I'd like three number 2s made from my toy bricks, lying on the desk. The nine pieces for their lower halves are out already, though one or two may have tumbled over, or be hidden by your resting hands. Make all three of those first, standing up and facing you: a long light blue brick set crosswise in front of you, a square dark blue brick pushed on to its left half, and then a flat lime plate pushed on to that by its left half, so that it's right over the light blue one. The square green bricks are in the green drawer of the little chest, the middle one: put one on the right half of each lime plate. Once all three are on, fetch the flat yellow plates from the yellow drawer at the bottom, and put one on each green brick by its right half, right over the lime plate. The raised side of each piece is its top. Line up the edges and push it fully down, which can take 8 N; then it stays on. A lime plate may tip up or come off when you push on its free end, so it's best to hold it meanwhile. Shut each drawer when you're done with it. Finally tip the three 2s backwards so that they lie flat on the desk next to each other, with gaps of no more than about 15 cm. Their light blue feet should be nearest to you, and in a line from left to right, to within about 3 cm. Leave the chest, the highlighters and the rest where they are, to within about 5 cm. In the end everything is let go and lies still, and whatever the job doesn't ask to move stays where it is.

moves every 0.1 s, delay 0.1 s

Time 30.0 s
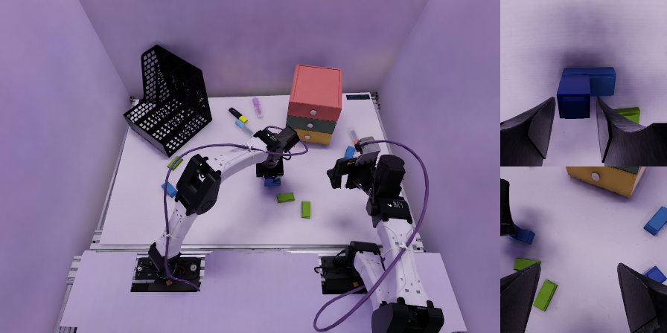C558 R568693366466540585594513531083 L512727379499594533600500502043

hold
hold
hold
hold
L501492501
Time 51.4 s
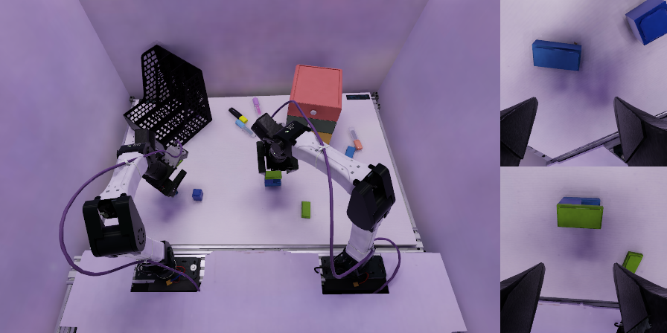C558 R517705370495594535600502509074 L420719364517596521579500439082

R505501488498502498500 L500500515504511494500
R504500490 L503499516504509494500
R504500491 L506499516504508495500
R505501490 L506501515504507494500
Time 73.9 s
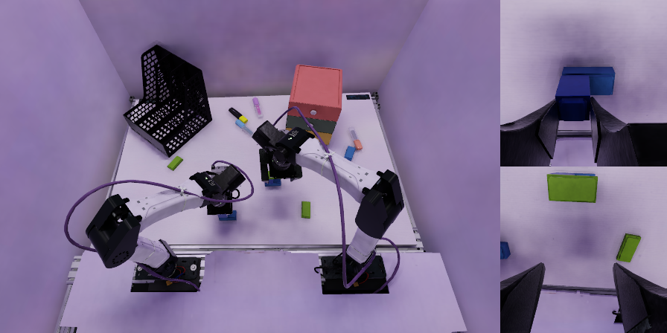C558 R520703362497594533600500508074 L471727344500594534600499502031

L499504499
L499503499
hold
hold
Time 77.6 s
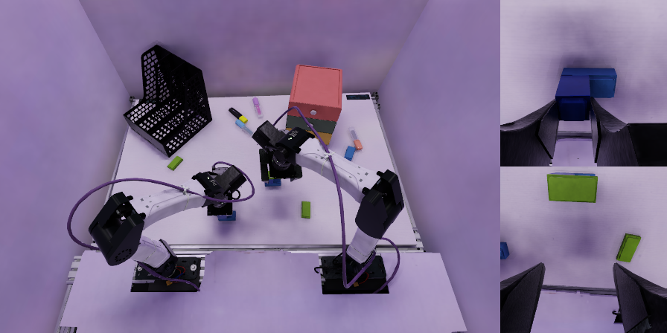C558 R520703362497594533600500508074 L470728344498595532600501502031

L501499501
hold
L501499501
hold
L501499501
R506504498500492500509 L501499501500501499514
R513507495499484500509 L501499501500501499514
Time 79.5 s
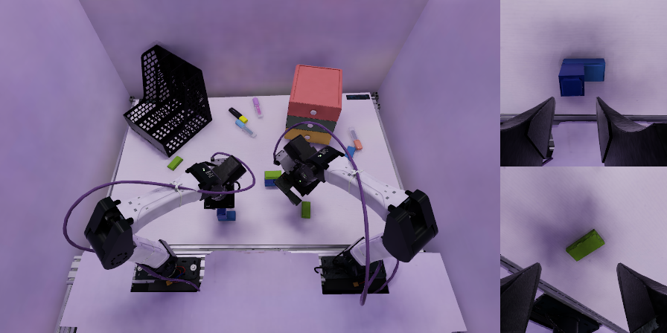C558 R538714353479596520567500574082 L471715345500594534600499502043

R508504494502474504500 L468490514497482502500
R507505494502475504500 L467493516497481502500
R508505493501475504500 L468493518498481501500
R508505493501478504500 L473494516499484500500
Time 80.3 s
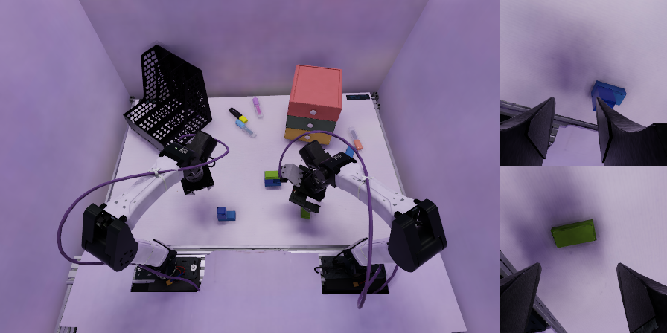C558 R546719350472595510530499595082 L452707357488594532593499537043

R504509490499482503500 L473500518497483501500
R503510490498485503500 L475502517496484501500
R501506492498490503500 L477502516497485501500
R498502495499493504500 L481502514497487500500
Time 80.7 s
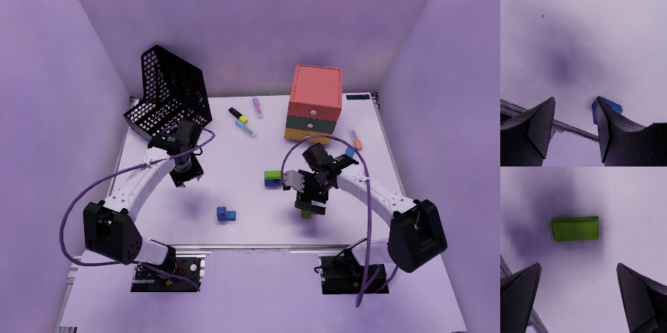C558 R549722349471596505515500599082 L444704363483594530586499551043

R498500495499496504500 L483502512497488500500
R498500495498498504500 L485503511497489500500
R498500495498499503500 L491505507497492500500
R498500495498499503500 L493506505497493500500
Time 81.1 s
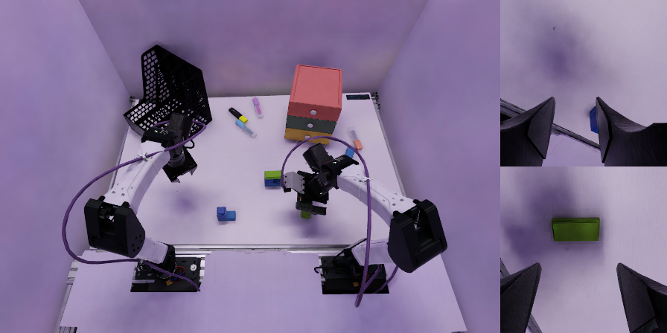C558 R549722349470595504511499599082 L439703367481594528581499559043

R498500495499499503500 L493505505497494500500
R499500496 L491504507497493500500
R500499498 L491504508497492500500
L491505507497492500500
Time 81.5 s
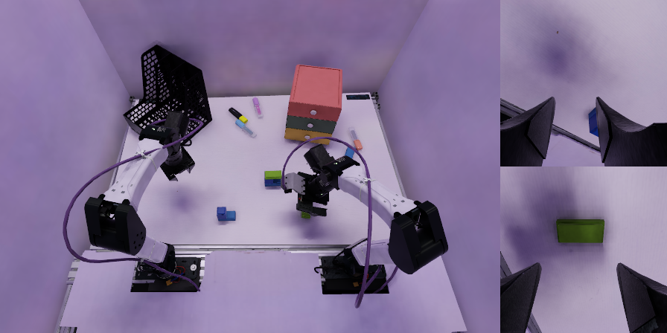C558 R548722348468595503510501599082 L437702368480594527579499562043

L493506506497493500500
L495507504497495500500
L497507503497496500500
L498507502497497501500
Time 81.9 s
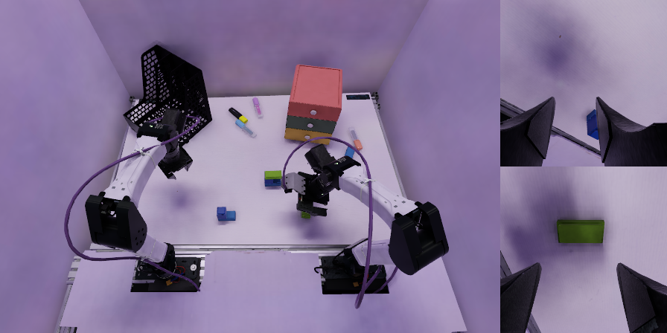C558 R548722348467594503510501599082 L436702369479594526576499565043

L498507502497497501500
L498507502498497500500
L498506502498497500500
L498504501
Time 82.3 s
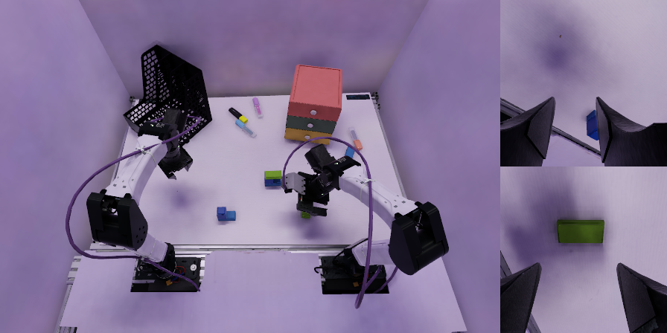C558 R548722348467594503510501599082 L435703370478595524576500565043

L499502501
hold
hold
hold
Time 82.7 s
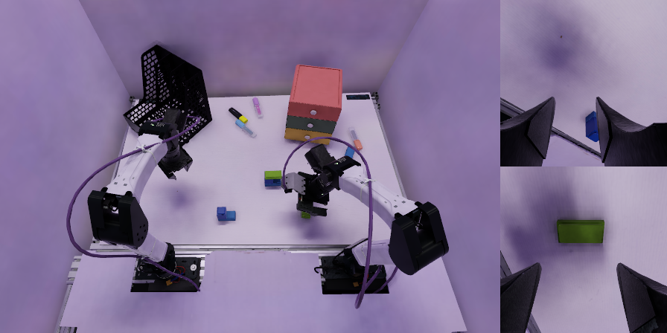C558 R548722348467594503510501599082 L435704370478595523574501567043

R496510501
R492518502
R492519502
R493522503
R493520504
R494518505
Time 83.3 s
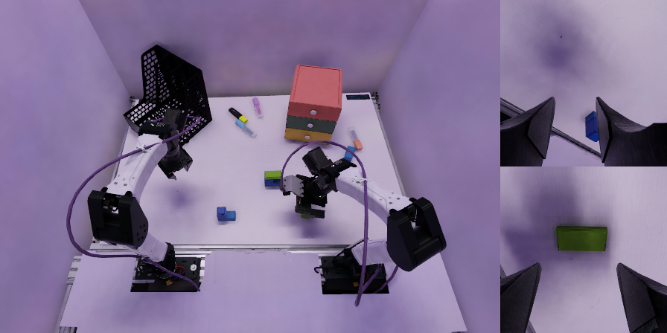C558 R547727348467595502509501600082 L435704370478595523574501567043

R494517504
R495515504
R495514503
R496511503
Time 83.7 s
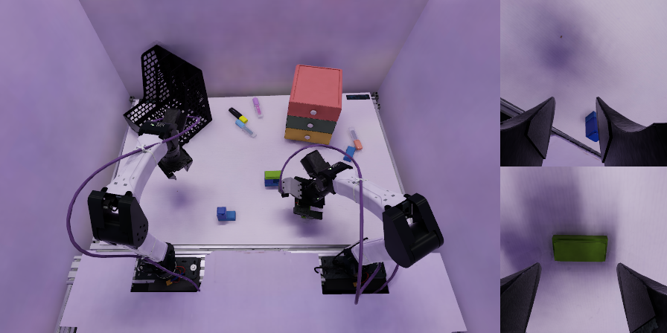C558 R546731348467594502509501600082 L435704370478595523574501567043

R496511503
R497511503
R497513501
R497512500
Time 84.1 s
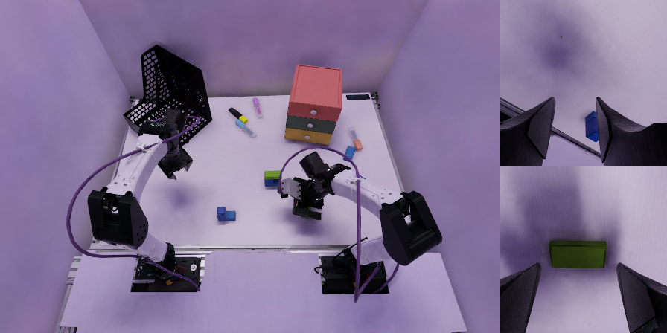C558 R546733348467594503510501600082 L435704370478595523574501567043

R497509501
R498506502
R498505502
R499505501
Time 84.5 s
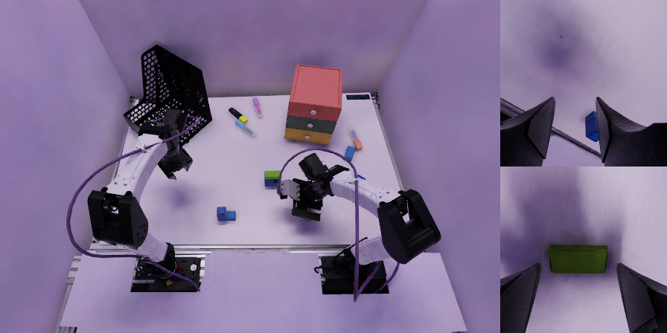C558 R545735349467594503509501600082 L435704370478595523574501567043

R499505500
R500504500
R500502500
hold
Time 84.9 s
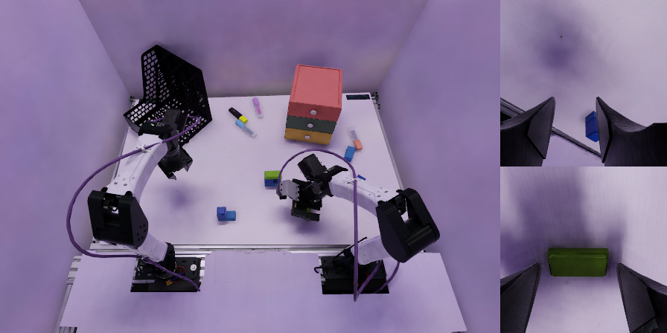C558 R545736349467594503510501599082 L435704370478595523574501567043

hold
hold
R500500500499499500466
R500500500499499500466
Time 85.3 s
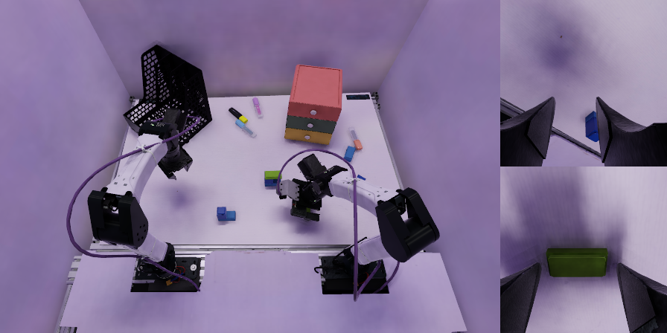C558 R545736349468595503511500599078 L435704370478595523574501567043

R500500500499499500474
R500499500499499500488
R500499500499499500488
R499499500499499500488
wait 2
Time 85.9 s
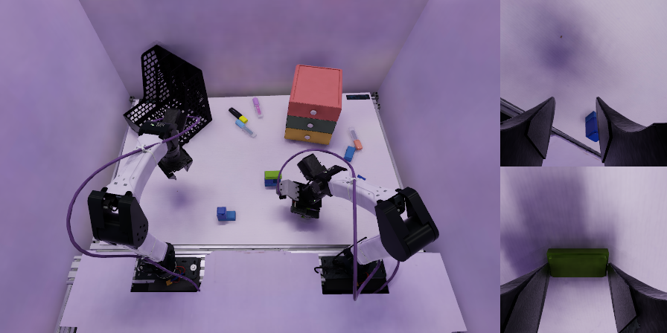C558 R545736349468595503511501599062 L435704370478595523574501567043

hold
hold
hold
R501486499500502501490
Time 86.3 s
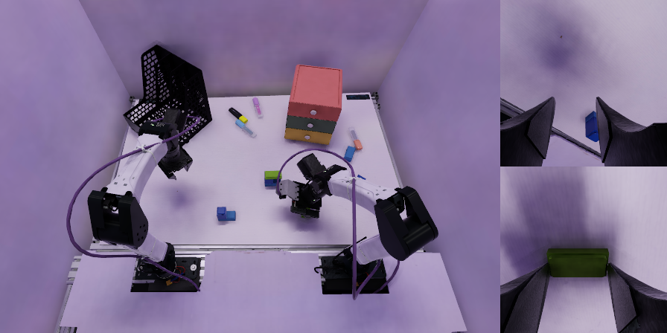C558 R545736349468595502511501599062 L435704370478595523574501567043

R503472499500504501490
R490464499501512501490
R475459501502520502490
R463465500503527502490
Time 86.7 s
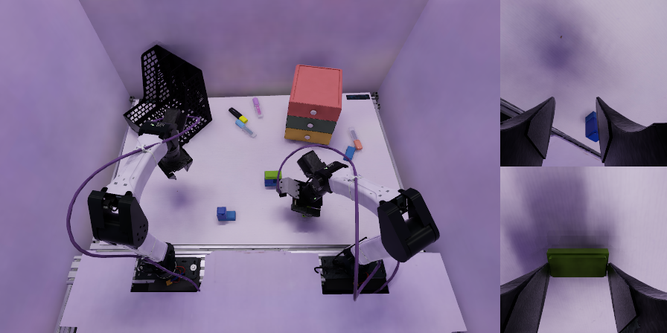C558 R544731348469595501514503599062 L435704370478595523574501567043

R458474498501531501490
R472483500501528500490
R471487504501531500490
R468488506502532500490
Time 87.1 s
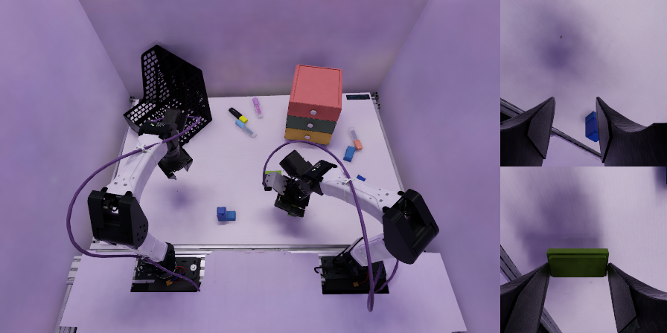C558 R532724345469595506530504595062 L435704370478595523574501567043

R472488508503528501490
R465486507504528502490
R463484508504531503490
R469485510505527502490
